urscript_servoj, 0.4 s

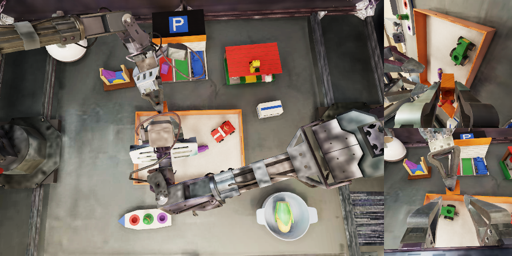R joints 16 42 -20 -60 85 116, 47 62 123, 87 12 -48, 11 -99 -5, 40. L joints 34 20 11 -44 75 40, 96 70 103, -63 -30 -71, 72 12 -69, 19. Camera -108 -17 725, 22 1 -98, -4 -100 -2
servoj([0.2743, 0.7305, -0.3517, -1.0499, 1.4917, 2.0273]) # right
rq_move(94) # right
servoj([0.5960, 0.3533, 0.1933, -0.7650, 1.3164, 0.7013]) # left
rq_move(177) # left

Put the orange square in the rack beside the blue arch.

servoj([0.2803, 0.7363, -0.3688, -1.0453, 1.5056, 2.0135]) # right
rq_move(93) # right
servoj([0.5970, 0.3115, 0.2179, -0.7291, 1.2926, 0.6748]) # left
rq_move(224) # left
